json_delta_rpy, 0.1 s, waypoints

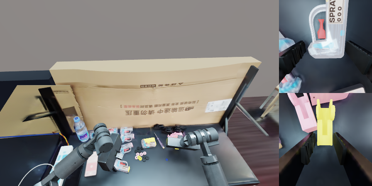R 523 -244 24, 42 -5 -91, -13 -99 0, 31. L 421 124 21, -4 -17 -98, -97 26 0, 70. Base. Camera 57 1 806, 80 0 -61, 0 -100 1

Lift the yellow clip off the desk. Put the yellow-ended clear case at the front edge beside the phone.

{"right": {"position": {"x": 0.2, "y": -0.1, "z": -2.5}, "rotation": {"roll": 0.1, "pitch": 0.1, "yaw": -0.1}, "grip": 0.33}, "left": {"position": {"x": 0.2, "y": 0.2, "z": -1.7}, "rotation": {"roll": 0.1, "pitch": 0.1, "yaw": 0.0}}, "base": {"forward": -0.3, "left": -0.3, "turn_left": 0.0}}
